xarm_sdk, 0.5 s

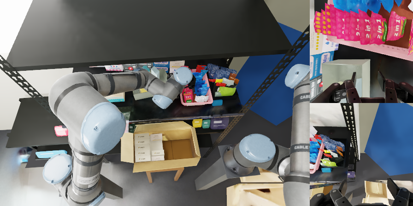R 263 -624 317, 49 -1 -87, 1 -100 2, 87. L 416 -108 78, 42 7 -91, -90 -12 -42, 51. Camera -185 24 967, 50 -3 -86, -10 -100 -2
right.set_servo_cartesian([263.1, -623.9, 316.9, 178.5, -29.0, 1.4])
right.set_gripper_position(846)
left.set_servo_cartesian([416.2, -107.9, 78.0, -154.9, 0.9, -81.8])
left.set_gripper_position(496)

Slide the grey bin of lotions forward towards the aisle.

left.set_servo_cartesian([429.5, -103.2, 38.1, -154.8, 1.4, -82.3])
left.set_gripper_position(488)
